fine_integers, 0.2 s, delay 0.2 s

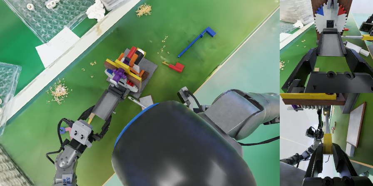R 92 -74 66, 71 71 -1, -1 0 -100, 18. L 221 56 91, 24 -93 -27, -97 -25 1, 58. Camera 91 14 765, 14 -13 -98, -69 -72 0
9229,-7383,6612,-14871,6223,-6038,1784,22115,5648,9104,16216,-12412,12172,5777

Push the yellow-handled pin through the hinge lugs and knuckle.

9249,-7354,6629,-14868,6220,-6039,0,22123,5633,8418,16198,-12486,12135,1727
